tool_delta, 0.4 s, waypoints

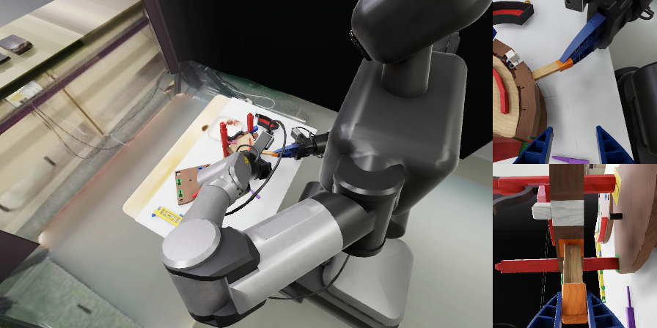R 129 812 536, -98 0 -21, 0 100 0, 19. L 58 676 413, 40 72 56, 82 -1 -57, 35. Camera 910, 0 86 51, 100 0 0

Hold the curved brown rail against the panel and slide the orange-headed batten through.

R503500506500500500481 L500500500500500500500
